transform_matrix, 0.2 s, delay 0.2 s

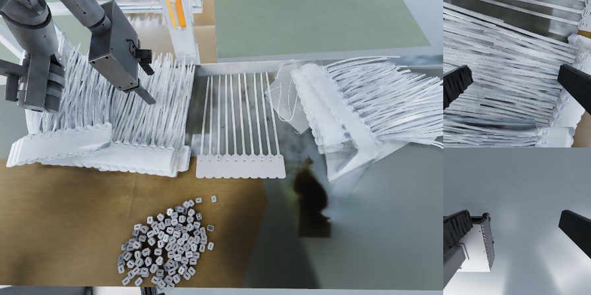R 416 -525 110, 1 0 -100, 0 -100 0, 96. L 492 415 150, 21 -3 -98, -16 -99 0, 96. Camera 555 -1 556, 13 40 -91, 94 -33 -1
right matrix: 1.000 0.003 0.013 0.416 0.003 -1.000 0.003 -0.525 0.013 -0.003 -1.000 0.110; gripper: 0.096
left matrix: 0.965 -0.160 0.208 0.492 -0.156 -0.987 -0.034 0.415 0.210 0.000 -0.978 0.150; gripper: 0.096

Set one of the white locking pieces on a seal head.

left matrix: 0.871 -0.335 0.360 0.522 -0.308 -0.942 -0.132 0.256 0.383 0.004 -0.924 0.185
